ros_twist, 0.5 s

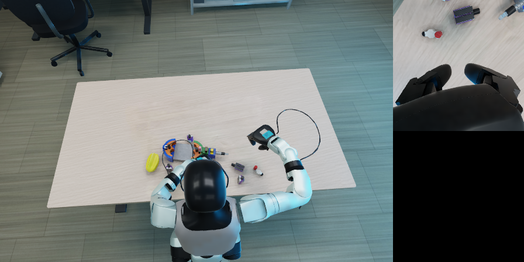R 299 -247 174, -1 1 -100, 70 71 0, 19, tips -10 69 125, -9 95 123, -47 42 56. L 217 -30 11, -46 -19 -86, 38 -93 0, 26, tips 11 63 126, 11 97 129, 46 40 54. Camera -112 27 1105, 47 -1 -88, -5 -100 -2

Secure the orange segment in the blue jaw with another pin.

right_twist: {linear: {x: 0.000, y: 0.000, z: 0.000}, angular: {x: 0.00, y: 0.00, z: 0.00}}
right_gripper: {position: 0.025}
right_thumb: {thumb_x: 0.000, thumb_y: 0.000, thumb_z: 0.000}
right_index: {index_x: 0.000, index_y: 0.000, index_z: 0.000}
right_middle: {middle_x: 0.000, middle_y: 0.000, middle_z: 0.000}
left_twist: {linear: {x: -0.001, y: -0.001, z: -0.002}, angular: {x: 0.00, y: 0.00, z: 0.01}}
left_gripper: {position: 0.000}
left_thumb: {thumb_x: -0.003, thumb_y: 0.014, thumb_z: -0.003}
left_index: {index_x: -0.003, index_y: -0.012, index_z: -0.004}
left_middle: {middle_x: 0.000, middle_y: 0.000, middle_z: 0.000}
